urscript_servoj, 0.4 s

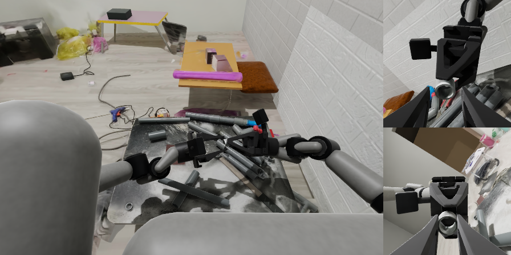R joints 3 47 -15 -112 69 43 -64, 410 -42 176, 2 99 17, 52 13 -85, 20. L joints -19 52 -57 -104 -2 -40 -8, 405 -18 172, 26 -97 0, -82 -22 -54, 34. Torso joints 160. Base. Camera 63 58 611, 68 2 -73, 1 -100 -2
servoj([0.0597, 0.8285, -0.2544, -1.9480, 1.2084, 0.7472, -1.1084]) # right
rq_move(199) # right
servoj([-0.3255, 0.9119, -0.9956, -1.8094, -0.0265, -0.6948, -0.1428]) # left
rq_move(158) # left
set_torso([0.160])
set_base([0.000, 0.000, 0.0000])

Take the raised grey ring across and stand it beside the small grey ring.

rq_move(213) # right
servoj([-0.3242, 0.9091, -0.9957, -1.8118, -0.0306, -0.6930, -0.1398]) # left
rq_move(207) # left
set_base([0.000, 0.000, -0.0003])
